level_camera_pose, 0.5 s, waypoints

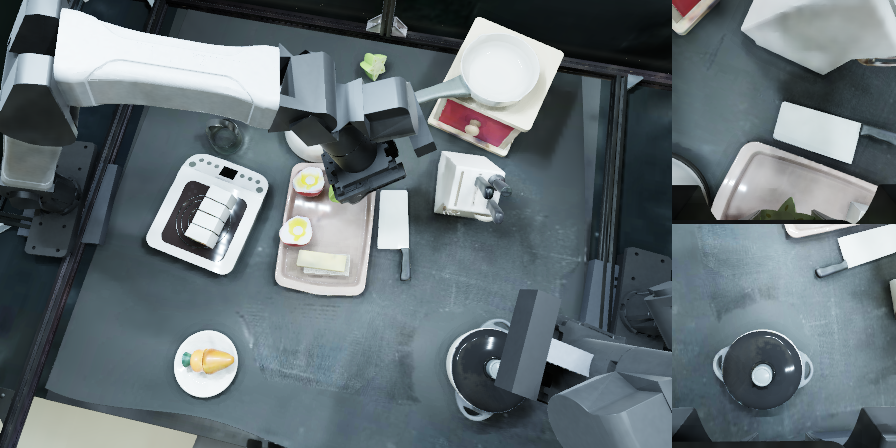R 254 537 -43, -25 96 10, 34 -1 94, 39. L 12 635 212, 35 94 -4, 25 -13 -96, 40. Camera 712, -1 97 24, 100 1 0
R563634239475596510534499594039 L503659303535594496525487404040

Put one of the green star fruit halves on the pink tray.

R563634239475596510534499594040 L501671302534594496526487404036
